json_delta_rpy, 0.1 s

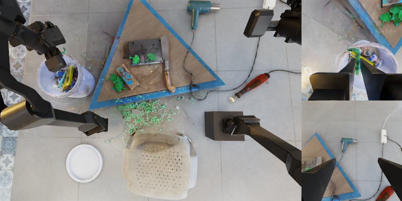R 346 -299 406, 75 3 -66, 3 -100 -1, 86. L 308 450 268, 10 4 -99, -87 -49 -11, 8. Camera 56 31 797, 10 5 -99, 1 -100 -5

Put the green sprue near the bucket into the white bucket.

{"left": {"position": {"x": -6.9, "y": 17.8, "z": -21.8}, "rotation": {"roll": -0.9, "pitch": 1.0, "yaw": 6.7}, "grip": 0.00}}
